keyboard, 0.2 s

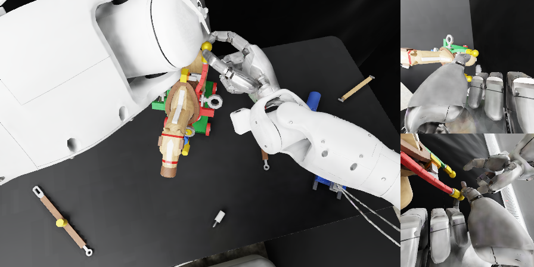R 13 418 326, -95 -24 22, -15 -26 -95, 18, tips -38 -88 192, -36 -112 193, -18 -80 94, 2 -81 88, 23 -81 82. L -56 387 321, -47 76 44, 68 -1 73, 31, tips -41 80 195, -40 118 195, -17 77 97, 3 78 91, 24 78 85. Camera 727, 0 94 34, 100 0 0

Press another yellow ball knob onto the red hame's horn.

R> d2 s1 k1 x18 L> z2
